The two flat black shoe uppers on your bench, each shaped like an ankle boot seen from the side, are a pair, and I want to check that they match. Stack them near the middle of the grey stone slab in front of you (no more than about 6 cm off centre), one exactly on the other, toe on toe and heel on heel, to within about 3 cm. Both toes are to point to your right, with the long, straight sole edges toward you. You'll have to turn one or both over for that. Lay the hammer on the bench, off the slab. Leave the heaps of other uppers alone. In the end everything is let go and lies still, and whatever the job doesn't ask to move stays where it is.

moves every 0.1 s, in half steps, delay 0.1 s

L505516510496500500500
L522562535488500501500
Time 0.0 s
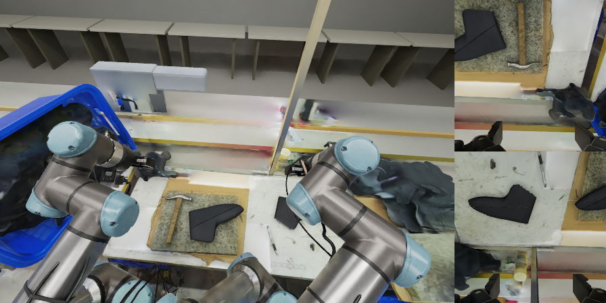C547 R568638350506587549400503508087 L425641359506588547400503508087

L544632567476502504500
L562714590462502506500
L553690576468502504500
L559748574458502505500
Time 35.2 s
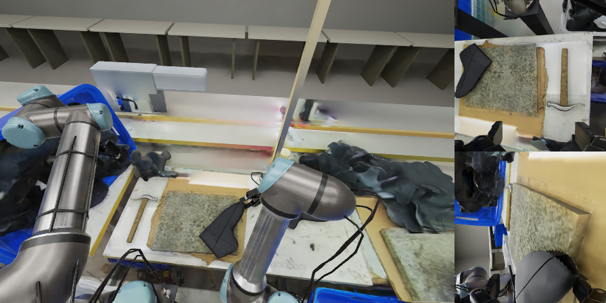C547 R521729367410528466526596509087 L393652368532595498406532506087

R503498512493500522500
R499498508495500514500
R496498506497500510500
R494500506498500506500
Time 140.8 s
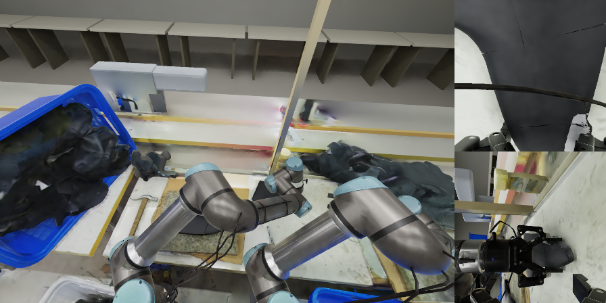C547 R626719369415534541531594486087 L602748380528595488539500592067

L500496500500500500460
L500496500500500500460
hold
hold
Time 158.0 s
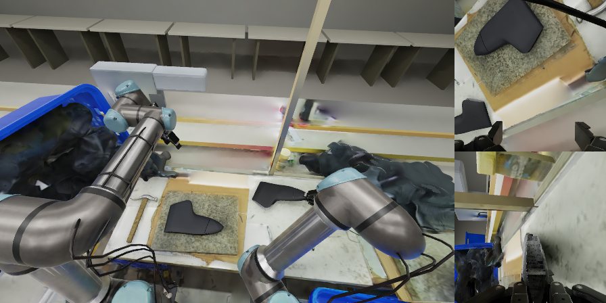C547 R600729382415534540531594485021 L436664404538592500424532556087

L285446356473436510500
L282442330471432510500
L329454357478444507500
L339454347478444507500
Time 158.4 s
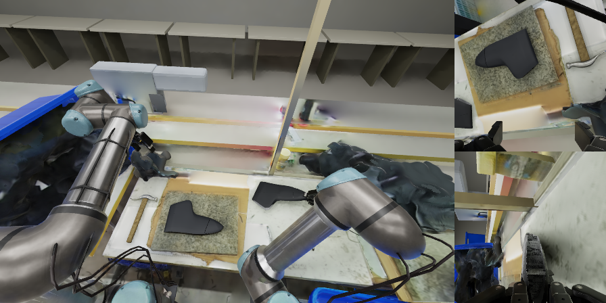C547 R600729382415534540531594485021 L410657387534594499411533530087

L369462359480450505500
L399470381484460505500
L431480415488472503500
L459488449492484501500
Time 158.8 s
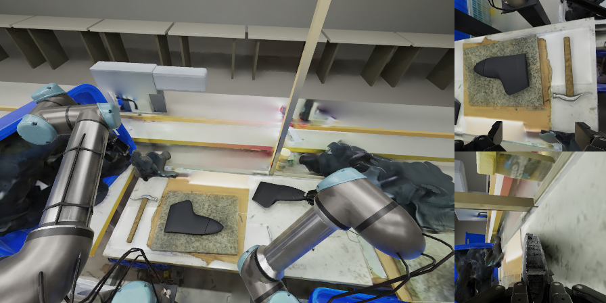C547 R600729382415534540531594485021 L395653370533594498406533509087

L480494473496492502500
L489498487
L494500496
hold
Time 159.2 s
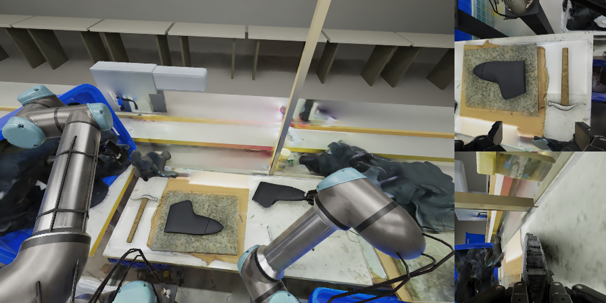C547 R600729382415534540531594485021 L393652368533595498406533507087

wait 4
R492488501498494496490
R472456504495478482490
R443406506489456459490
R415346509482434431490
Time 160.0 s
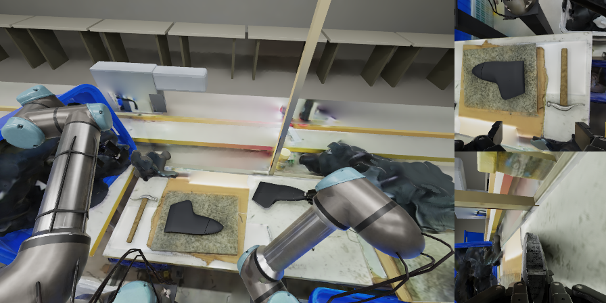C547 R598727382415538535535592486021 L392652368532595498406532506087

R393288505478420404490
R414318505483434417490
R408280498486436403490
R408252490493444393490
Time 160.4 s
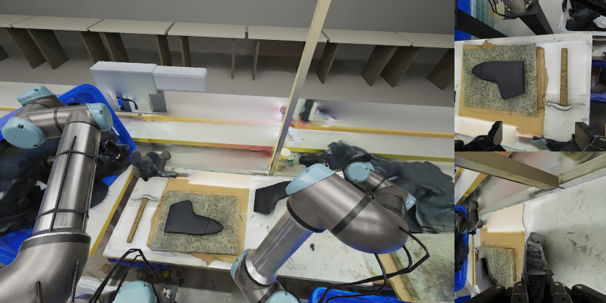C547 R587705383427568506568573495021 L393652368532595498406532506087

R427296489497458414490
R425274481504462408490
R431282476509472416490
R444310474511478429490
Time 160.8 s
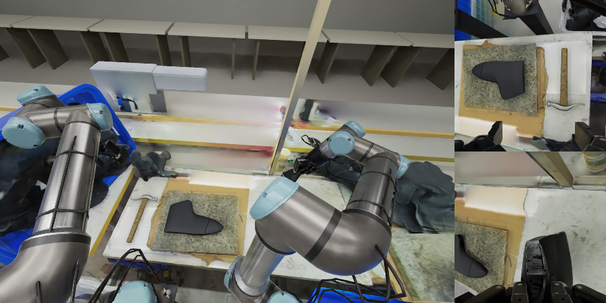C547 R577678381458591494590542510021 L393652368532595498406532506087

R459360479509486450490
R475412486508492468490
R486452493505496484490
R494476496503498492490
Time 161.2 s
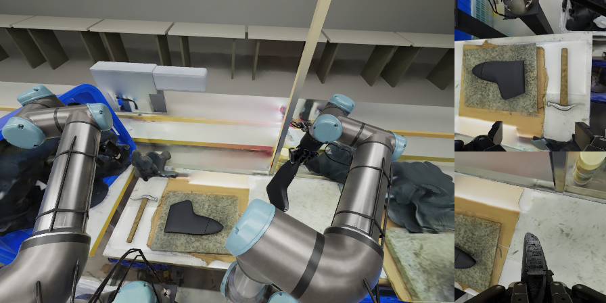C547 R573663379478597496596523516021 L393652368532595498406532506087

R496488498
R498494500
hold
hold
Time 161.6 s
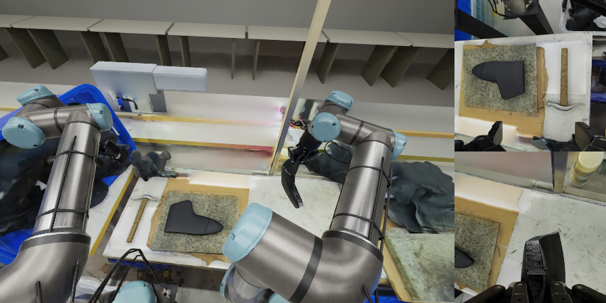C547 R572661379479598496596521517021 L393652368532595498406532506087

hold
R496502502502498500490
R484502507504490500490
R465504514506478500490
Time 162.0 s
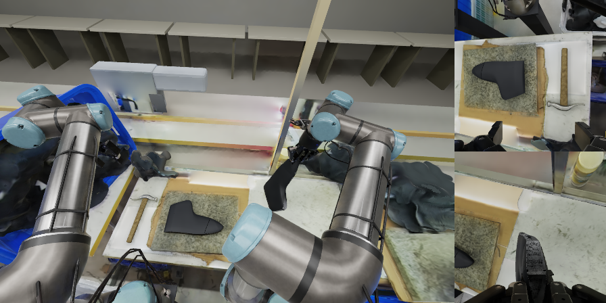C547 R572661379480598496596521517021 L393652368532595498406532506087

R438506524510464501490
R412506532514448501490
R383506539518432501490
R355506541524416502490
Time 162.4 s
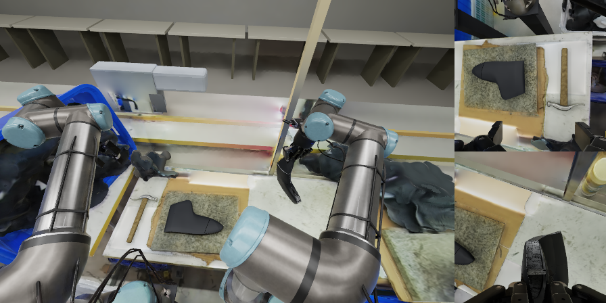C547 R562661382480598498591519538021 L393652368532595498406532506087

R329506541526404502490
R305506538530392502490
R284506530532382502490
R264506521536372502490
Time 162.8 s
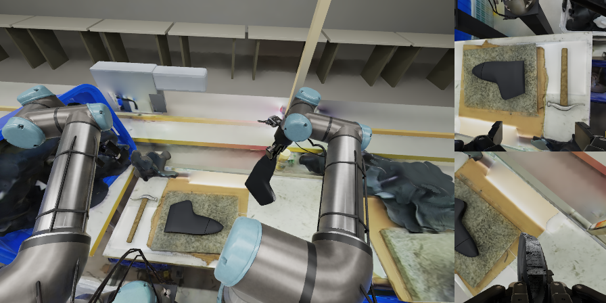C547 R543662387480598500570514570021 L393652368532595498406532506087

R249506506538366502490
R236506491540360505490
R296504487530392504490
R291504473532390504490
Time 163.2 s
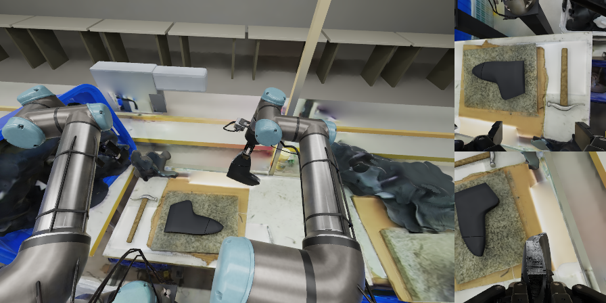C547 R513662388478597504522501597021 L393652368532595498406532506087

R284502458534386504490
R263502439538376504490
R249500420540366505490
R304500431532396504490
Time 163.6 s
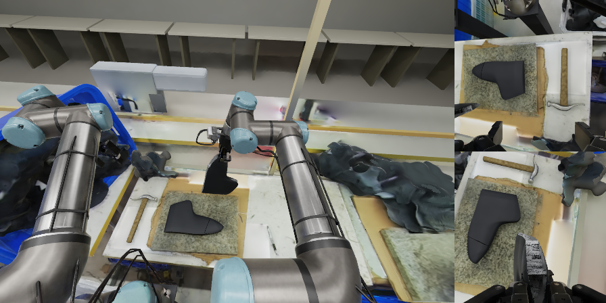C547 R487662383474596506475487596021 L393652368532595498406532506087

R307500420532396504490
R311498410532396506490
R304498393534390506490
R305498381536388508490
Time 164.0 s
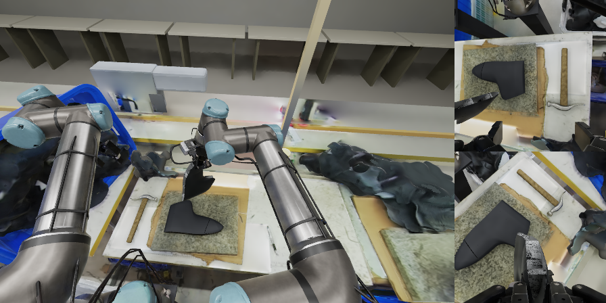C547 R460662371468595506432473568021 L393652368532595498406532506087

R316498376536392508490
R332498375532400508490
R353496382530410508490
R379498394526424508490
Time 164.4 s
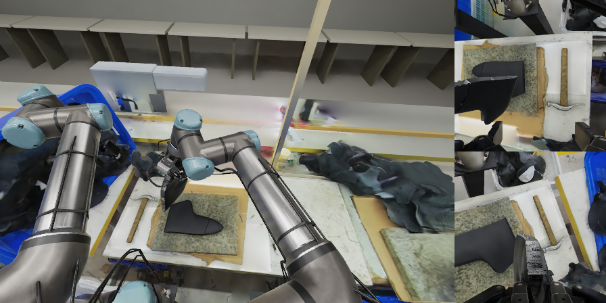C547 R441661358463593505413464534021 L393652368532595498406532506087

R405498414520440507490
R434500436514456505490
R459500459510472503490
R475502476506484502490
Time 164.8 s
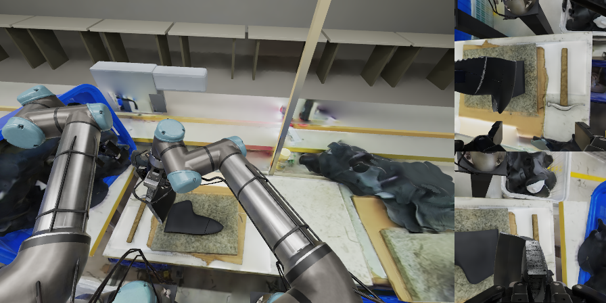C547 R431661349460592503409460510021 L393652368532595498406532506087

R489502487502492500490
R494502494
R498502498
hold
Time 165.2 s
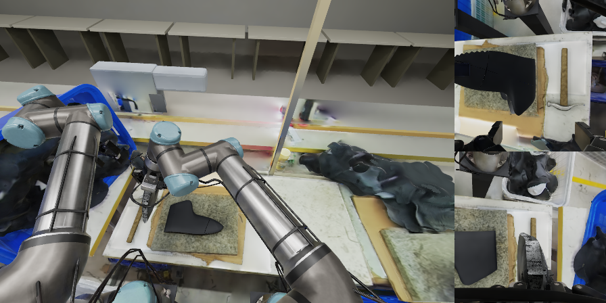C547 R429661347460592503409460506021 L393652368532595498406532506087

hold
hold
hold
hold
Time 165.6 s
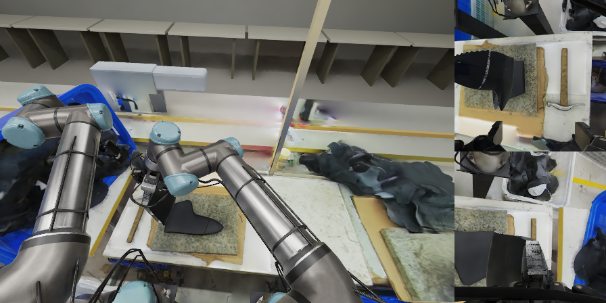C547 R429661347460592502409460506021 L393652368532595498406532506087

hold
hold
hold
hold
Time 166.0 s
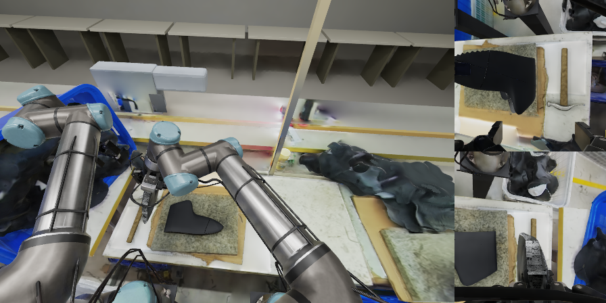C547 R429661347460592502409460506021 L393652368532595498406532506087

hold
hold
hold
hold
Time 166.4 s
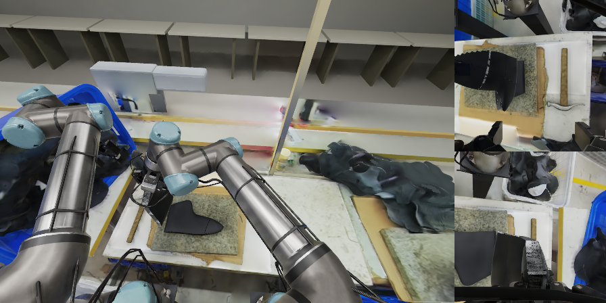C547 R429661347460592502409460506021 L393652368532595498406532506087

hold
hold
hold
hold
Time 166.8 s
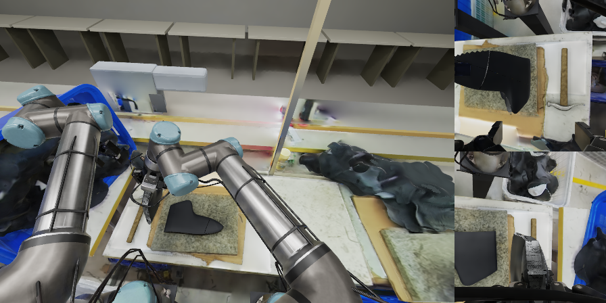C547 R429661347460592502409460506021 L393652368532595498406532506087

hold
hold
hold
hold
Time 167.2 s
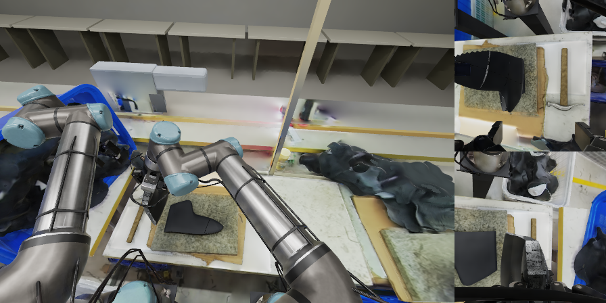C547 R429661347460592502409460506021 L393652368532595498406532506087

hold
hold
hold
hold
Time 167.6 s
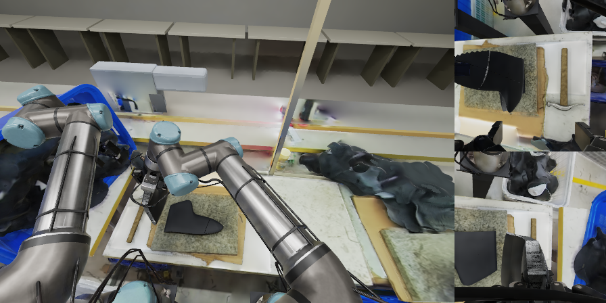C547 R429661347460592502409460506021 L393652368532595498406532506087

hold
hold
hold
hold
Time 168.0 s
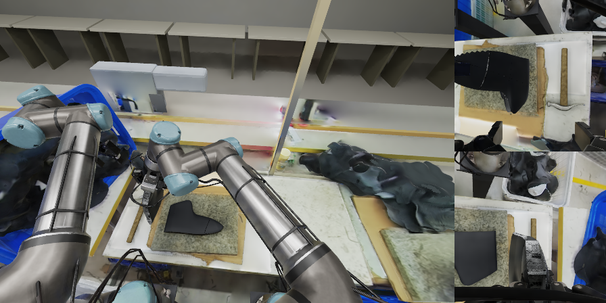C547 R429661347460592502409460506021 L393652368532595498406532506087

hold
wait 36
R510504499502500504490
R520510497501500508490
R530514496501500512490
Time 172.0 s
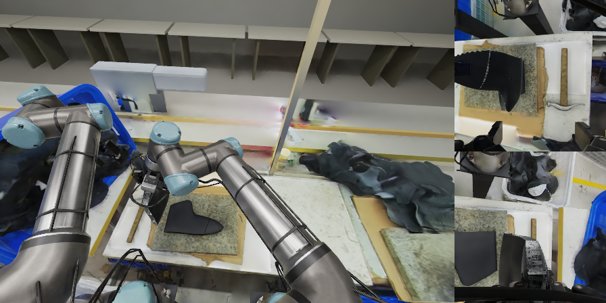C547 R430661347459591502409459506021 L393652368532595498406532506087

R538516496501500514490
R542516497501500514490
R544516497501500514490
R540516497501500512490
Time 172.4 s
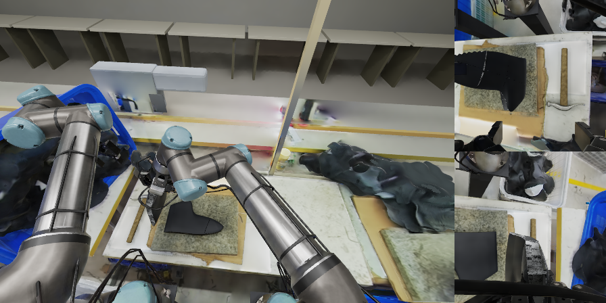C547 R434663346454589503411454506021 L393652368532595498406532506087

R540516497501500512490
R540516497501500514490
R542518497501500514490
R544518495501500514490
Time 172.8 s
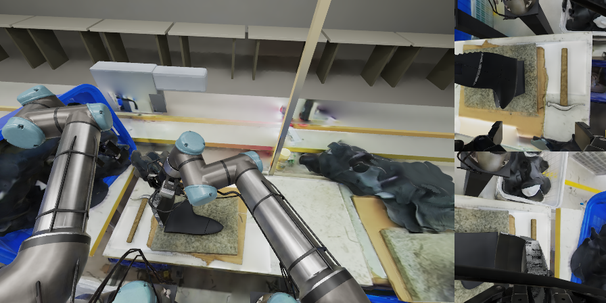C547 R440665346449586503414449506021 L393652368532595498406532506087

R544518495501500514490
R544518495501500514490
R536514496501500512490
R536516498501500512490
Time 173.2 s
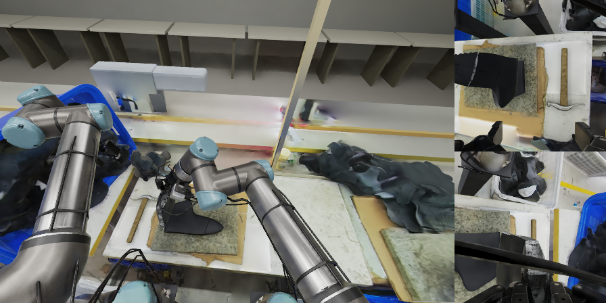C547 R445668345444583503417444506021 L393652368532595498406532506087

R536518498501500512490
R538522498501500512490
R538524496501500514490
R540526497501500514490
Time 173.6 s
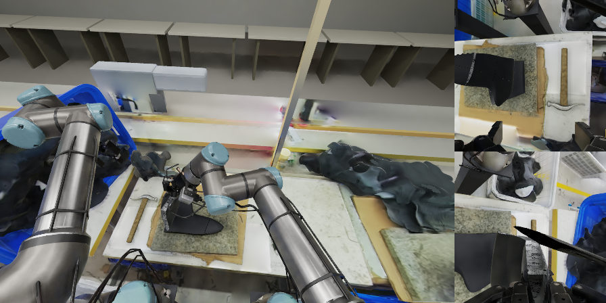C547 R449670345440580503420440505021 L393652368532595498406532506087

R538524496501500514490
R538526498501500512490
R538526498503500512490
R538528498501500512490
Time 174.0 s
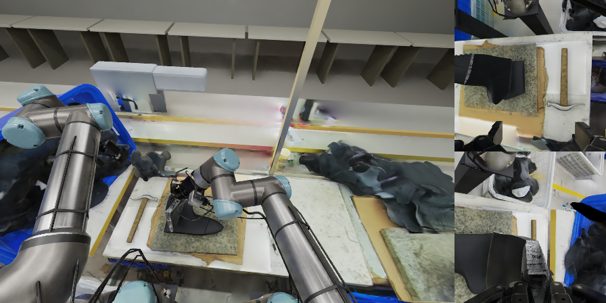C547 R453673345436577503423436505021 L393652368532595498406532506087

R538530498501500512490
R538530498501500512490
R532526498501500510490
R532526498501500510490
